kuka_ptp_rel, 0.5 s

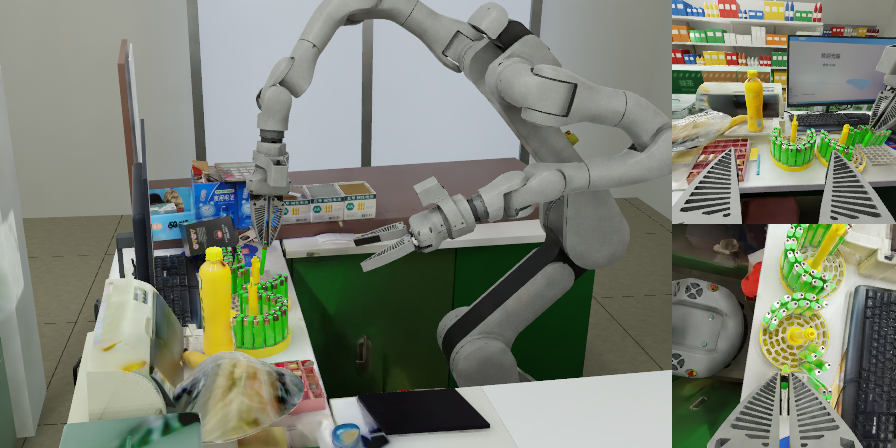R joints 74 -7 -146 -91 76 -20 34, 535 -24 140, 10 14 -99, 97 20 12, 9. L joints 128 -3 -8 -164 -5 17 -6, 340 249 210, 93 -2 -36, -2 -100 1, 118. Camera 567 1780 839, -10 -93 -34, -99 11 0

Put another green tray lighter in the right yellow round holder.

R: PTP_REL {A1 -5.75, A2 5.45, A3 0.68, A4 13.25, A5 -10.71, A6 14.18, A7 15.43}
R: GRIP(0.0)
